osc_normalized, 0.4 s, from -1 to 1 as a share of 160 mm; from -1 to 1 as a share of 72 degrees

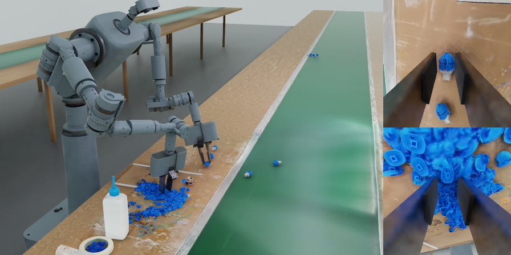R 361 -242 27, -16 10 -98, -54 -84 0, 27. L 439 68 32, 28 -9 -95, -95 -20 -26, 24. Camera 987 -1685 865, -31 89 -34, 94 33 0

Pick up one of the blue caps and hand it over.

[0.001, 0.001, -0.012, 0.002, -0.002, -0.003, 0.42, 0.000, 0.000, 0.000, 0.000, 0.000, 0.000, 0.56]
